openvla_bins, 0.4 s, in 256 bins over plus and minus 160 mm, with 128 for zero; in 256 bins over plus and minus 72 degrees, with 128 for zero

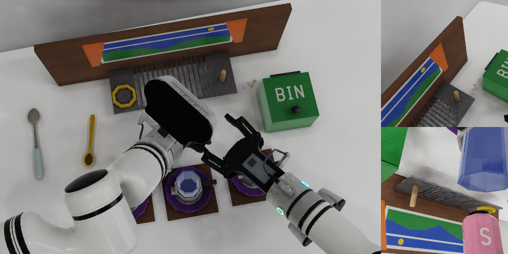R 48 15 800, -64 -55 54, -69 72 -7, 61. L 10 -15 783, 32 -30 90, 74 67 -4, 32. Camera 929, 0 -29 -96

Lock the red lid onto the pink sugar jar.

196 121 111 122 126 131 250 102 112 134 123 127 125 0
